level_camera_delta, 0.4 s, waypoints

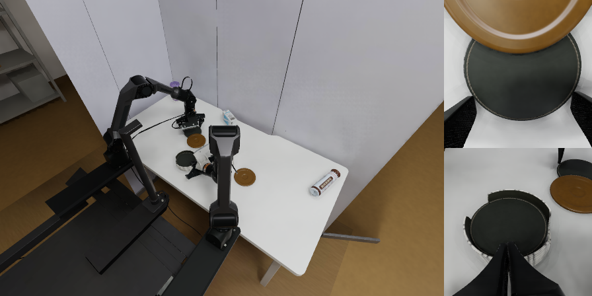R -140 842 657, -62 49 61, 70 0 71, 0. L -177 868 951, -6 99 12, -95 -1 -32, 95. Camera 890, 0 74 67, 100 0 0

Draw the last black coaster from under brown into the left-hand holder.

R500500500500499500500 L490490525506500500485
